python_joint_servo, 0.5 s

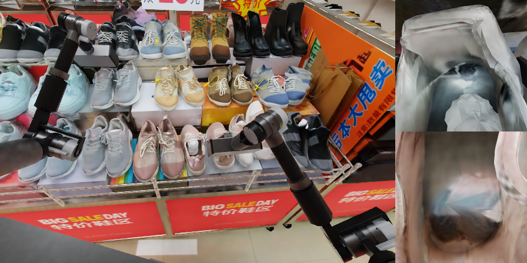R joints 145 -96 -131 -86 22 104 28, 583 -2 75, 46 17 -87, 36 -93 1, 74. L joints -138 -76 100 -82 -8 98 -19, 804 572 192, 51 15 -85, 26 -97 -1, 75. Torso joints 530. Base. Head 13 47. Camera 139 16 638, 67 13 -73, 23 -97 3
right.servo_j([2.538, -1.679, -2.292, -1.502, 0.375, 1.809, 0.495])
right.gripper.move(0.074)
left.servo_j([-2.413, -1.320, 1.740, -1.427, -0.144, 1.710, -0.330])
left.gripper.move(0.075)
torso.move(0.530)
base.move(0.000, 0.000, 0.000)
head.move(0.220, 0.813)

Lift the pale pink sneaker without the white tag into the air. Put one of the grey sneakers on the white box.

right.servo_j([2.678, -1.740, -2.193, -1.578, 0.416, 2.046, 0.505])
right.gripper.move(0.033)
left.servo_j([-2.457, -1.315, 1.738, -1.631, -0.160, 1.958, -0.352])
left.gripper.move(0.033)
head.move(0.219, 0.814)
